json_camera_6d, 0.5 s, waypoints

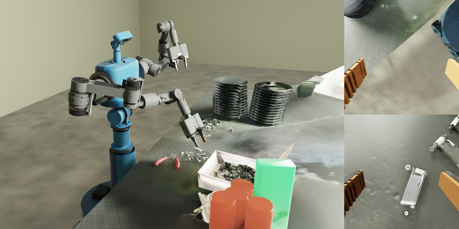R 154 152 1826, 43 90 3, -59 31 -75, 68. L 63 -327 2314, 25 94 24, -85 33 -40, 68. Camera 810, 0 -94 -34
{"right": {"position": [0.154, 0.152, 1.826], "rotation": [0.680, -0.308, -0.666, -0.591, 0.307, -0.746], "gripper": 0.068}, "left": {"position": [0.063, -0.327, 2.314], "rotation": [0.456, 0.108, -0.883, -0.855, 0.329, -0.401], "gripper": 0.068}}

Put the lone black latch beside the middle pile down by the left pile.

{"right": {"position": [0.154, 0.152, 1.831], "rotation": [0.679, -0.314, -0.663, -0.586, 0.312, -0.748], "gripper": 0.068}, "left": {"position": [0.063, -0.327, 2.314], "rotation": [0.457, 0.108, -0.883, -0.855, 0.328, -0.402], "gripper": 0.068}}
